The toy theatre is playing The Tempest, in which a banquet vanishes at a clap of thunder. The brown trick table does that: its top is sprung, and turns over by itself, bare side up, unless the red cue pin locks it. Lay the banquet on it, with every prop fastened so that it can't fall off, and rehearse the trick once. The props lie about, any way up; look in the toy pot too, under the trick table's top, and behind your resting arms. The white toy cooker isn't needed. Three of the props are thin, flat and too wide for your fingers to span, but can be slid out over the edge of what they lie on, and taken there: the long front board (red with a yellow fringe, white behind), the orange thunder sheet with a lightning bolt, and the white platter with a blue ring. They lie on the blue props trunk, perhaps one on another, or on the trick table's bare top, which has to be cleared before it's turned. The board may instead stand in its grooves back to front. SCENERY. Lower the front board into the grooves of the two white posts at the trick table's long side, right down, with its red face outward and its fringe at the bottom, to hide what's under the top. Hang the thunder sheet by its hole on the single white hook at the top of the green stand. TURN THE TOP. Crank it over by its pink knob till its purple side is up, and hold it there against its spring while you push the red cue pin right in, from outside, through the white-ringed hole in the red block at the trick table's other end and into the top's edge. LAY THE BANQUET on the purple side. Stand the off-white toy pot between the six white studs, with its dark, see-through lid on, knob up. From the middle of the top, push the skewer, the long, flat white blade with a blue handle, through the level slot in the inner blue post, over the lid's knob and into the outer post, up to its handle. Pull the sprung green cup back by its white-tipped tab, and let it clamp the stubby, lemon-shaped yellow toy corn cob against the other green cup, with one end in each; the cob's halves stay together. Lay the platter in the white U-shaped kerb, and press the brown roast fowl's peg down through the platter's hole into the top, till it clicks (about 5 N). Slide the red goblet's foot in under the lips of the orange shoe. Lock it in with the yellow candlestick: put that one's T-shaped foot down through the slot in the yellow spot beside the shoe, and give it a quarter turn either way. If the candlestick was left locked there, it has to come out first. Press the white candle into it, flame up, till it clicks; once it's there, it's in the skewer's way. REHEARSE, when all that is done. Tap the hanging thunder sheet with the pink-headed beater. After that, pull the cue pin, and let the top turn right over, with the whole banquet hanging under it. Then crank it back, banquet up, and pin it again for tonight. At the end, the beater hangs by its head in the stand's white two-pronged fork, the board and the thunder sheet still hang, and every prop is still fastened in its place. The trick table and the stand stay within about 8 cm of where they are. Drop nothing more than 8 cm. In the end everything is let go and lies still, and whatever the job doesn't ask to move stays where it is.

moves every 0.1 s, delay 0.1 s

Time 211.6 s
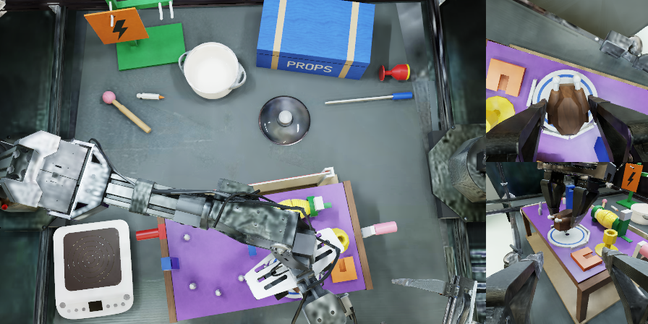C578 R558686230406510532532499595063 L524697237517593467412499452045

L499502504
L499503504
L500502503
L500501502
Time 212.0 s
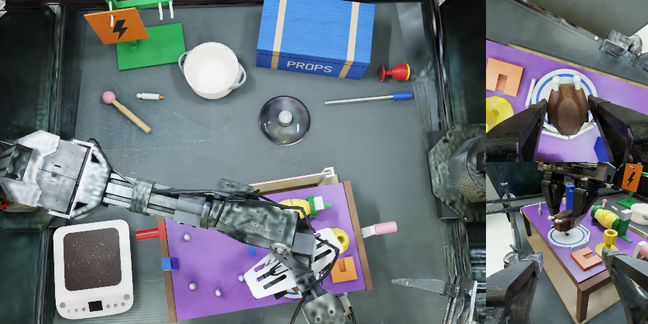C578 R558686230406510532532499595063 L524697238516593467412499453045

hold
hold
hold
hold
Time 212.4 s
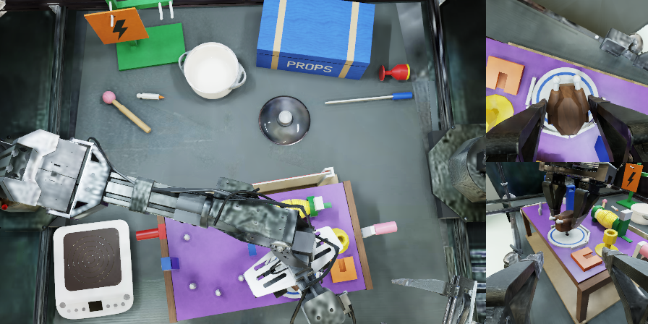C578 R558686230406510532532499595063 L524698238516593467412499452045

L501503501
L501506501499499499490
L501505500
L501504500
L500507500
L500507499
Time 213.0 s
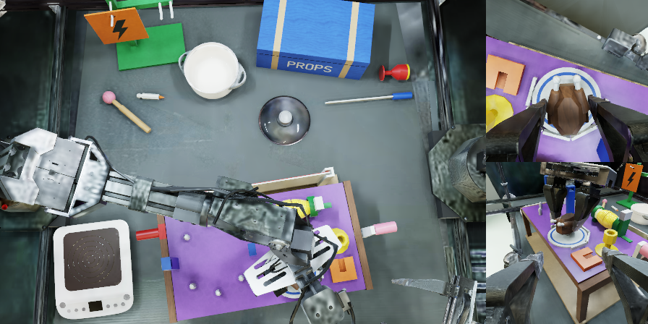C578 R558686230406510532532499595063 L524699238517593466412499452045

L501507499
L500508498
L500509499
L500510499
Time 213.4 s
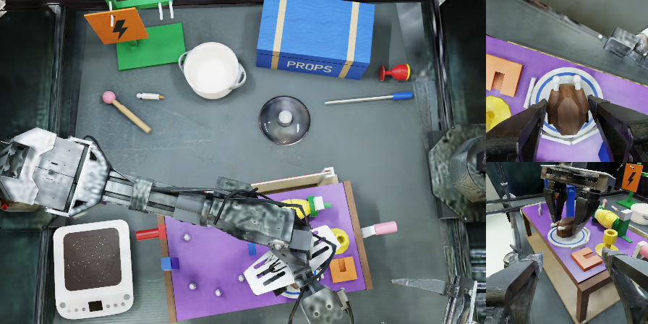C578 R558686230406510532532499595063 L524701238518592466413499452045

L500511498
L500511498
L500509499
L500509500
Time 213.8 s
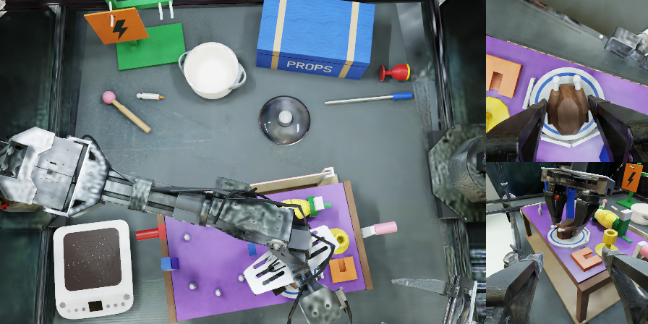C578 R558686230406510532532499595063 L524702238518592466413500452045

L500508499
L500508498
L500509499
L500508499
L500508499
L500508499
L500508498
L500508500
L500508499
L500507499
L500507499
L500506499
L500504499
L500503499
L500501500
L500501500501500501514
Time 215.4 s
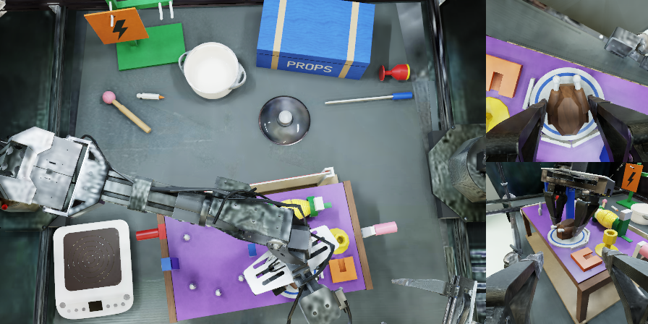C578 R558686230406510532532499595063 L524703238518592466412500452045

L500501499501500501514
L500501499501500500512
L501499498
L500498498
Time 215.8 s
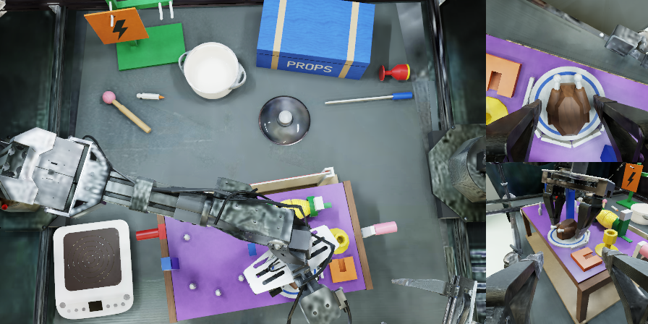C578 R558686230406510532532499595063 L524703239518593467412500452057

L499498498
L500498498
L500498499
L500498499
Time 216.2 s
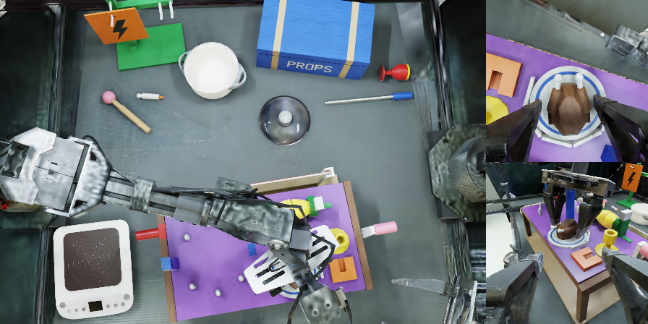C578 R558686230406510532532499595063 L524703239518593467413500451057

L499492501
L498486503
L496475507
L495464512
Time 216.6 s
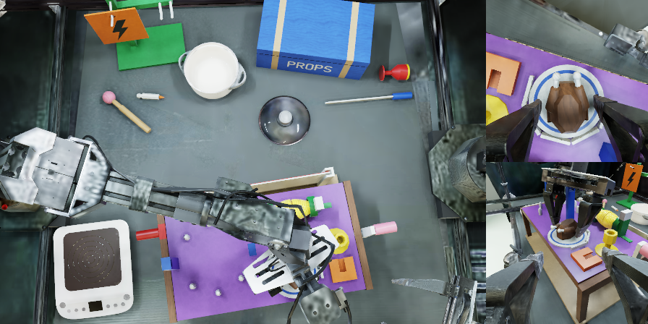C578 R558686230406510532532499595063 L523702239516593467412499452057

L492449520500499499475
L490440529501498499475
L487442542502498499486
L483447547503498500500
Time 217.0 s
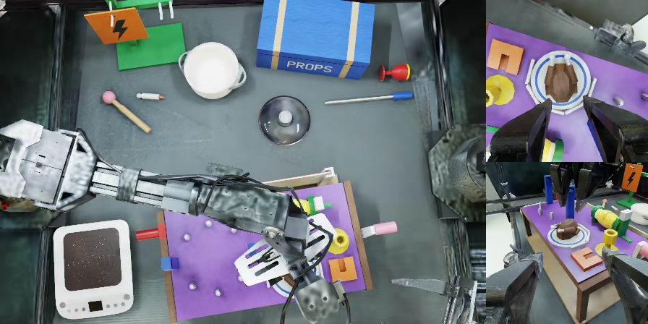C578 R558686230406510532532499595063 L519689244515594468412498452034

L482462547504498500500
L482472544504499500500
L482479542504499501500
L480488541504499502500
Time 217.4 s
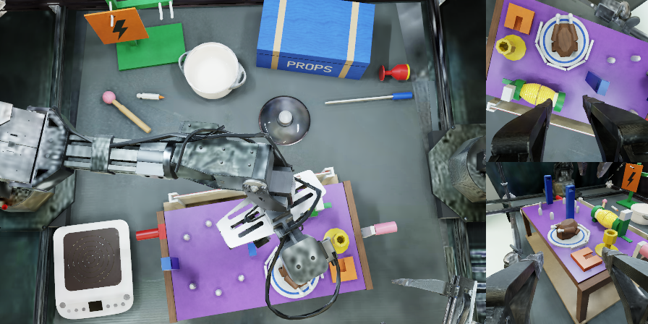C578 R558686230406510532532499595063 L514677259515595473413499450033

L480492543504498502500
L480493543504499502500
L479496543504499502500
L479499543504498502500
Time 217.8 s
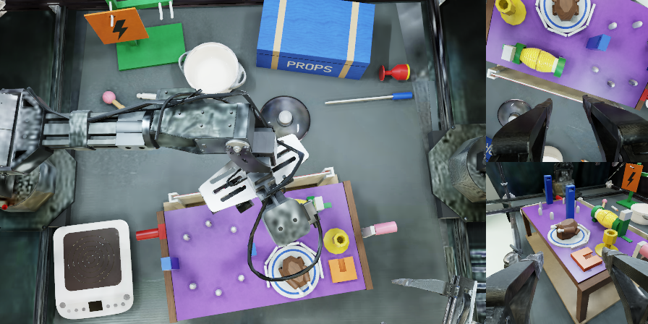C578 R558686230406510532532499595063 L507674272513597477414499450033

L479501542503498502500
L480504542503499502500
L480507542504499503500
L480508542504498503500
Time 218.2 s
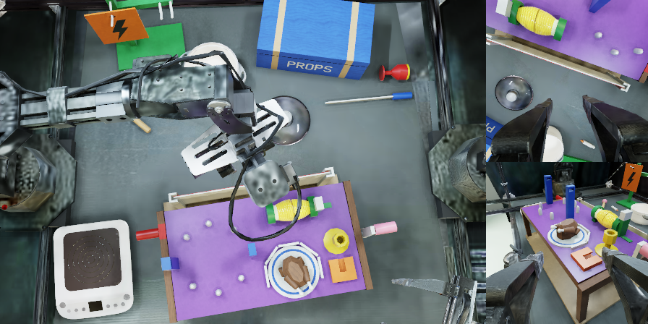C578 R558686230406510532532499595063 L500674286511598481414499449033

L479510541504498503500
L479512540504499502500
L480514540504499502500
L480516539503498503500
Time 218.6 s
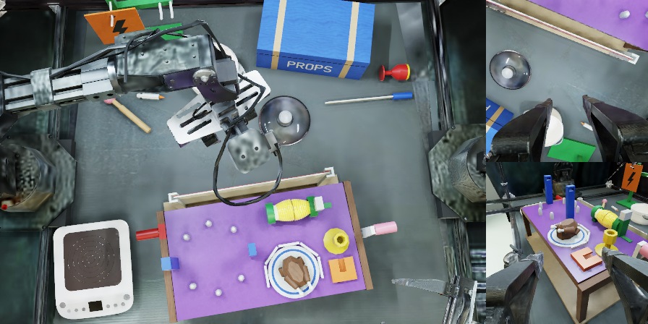C578 R558686230406510532532499595063 L493678300508599487415500448033

L480518538503498503500
L480520539503498503500
L480522537503499502500
L480523536503499503500
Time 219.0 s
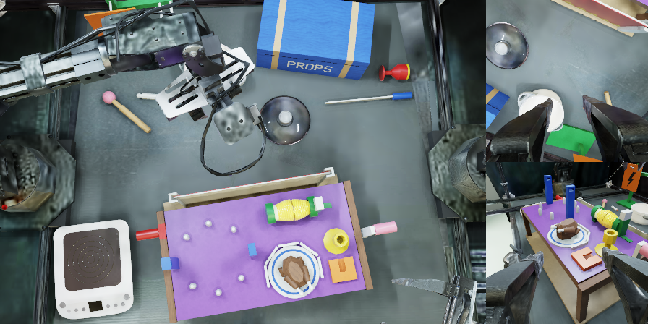C578 R558686230406510532532499595063 L488683311506599490415500447033

L481524535503499503500
L481526534503499503500
L481527533503499503500
L481529532503498503500
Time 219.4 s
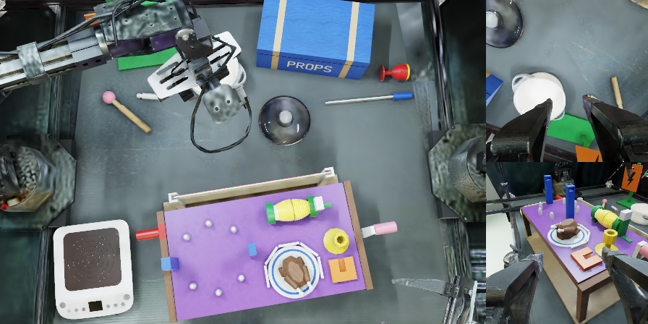C578 R558686230406510532532499595063 L482691323504600494416500446033

L482532529503498502500
L483536527502499503500
L486536523501499503500
L488529516500499503500
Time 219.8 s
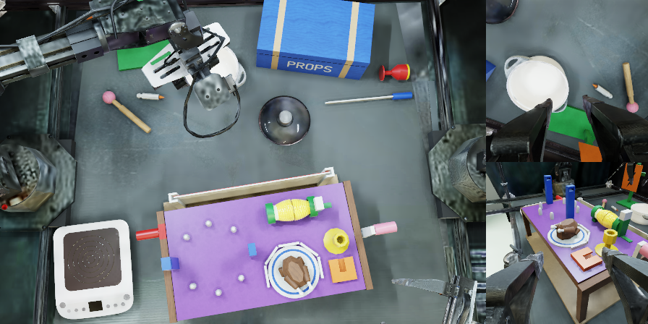C578 R558686230406510532532499595063 L478700332503600498417502445033

L490528512500500503500
L491527509500500503500
L490527509500500503500
L490524508499499503500
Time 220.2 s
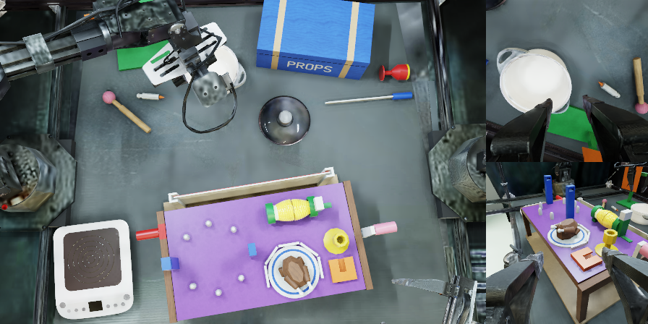C578 R558686230406510532532499595063 L476707336503600500417502445033

L490521507499499504500
L491519505499500504500
L491518505499500503500
L491518505
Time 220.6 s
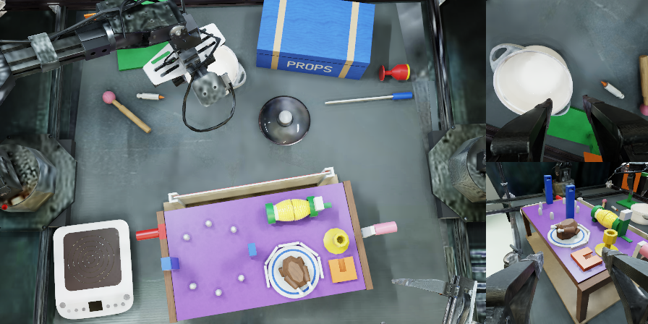C578 R558686230406510532532499595063 L475711338502600500417502445033

L491518505499500503500
L492517504499500503500
L492514503499500503500
L492512502499499503500
